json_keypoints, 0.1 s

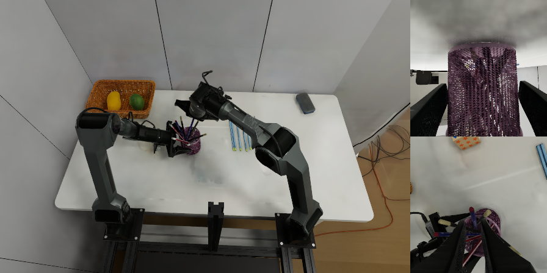R 370 57 174, 38 16 -91, -23 -94 -26, 18. L 326 99 53, 13 -86 -49, 99 16 -2, 84. Camera -191 -8 916, 53 3 -85, 3 -100 -1
{"right": {"points": [324.6, 37.2, 283.7, 374.6, 74.5, 179.5, 366.0, 38.8, 169.5]}, "left": {"points": [310.3, 201.9, 112.0, 377.7, 107.3, 51.9, 275.0, 90.2, 53.8]}}

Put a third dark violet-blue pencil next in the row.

{"right": {"points": [328.6, 40.2, 279.4, 378.9, 77.6, 175.4, 370.6, 42.0, 165.5]}, "left": {"points": [310.2, 202.0, 111.9, 374.4, 106.7, 52.0, 277.9, 90.8, 53.8]}}
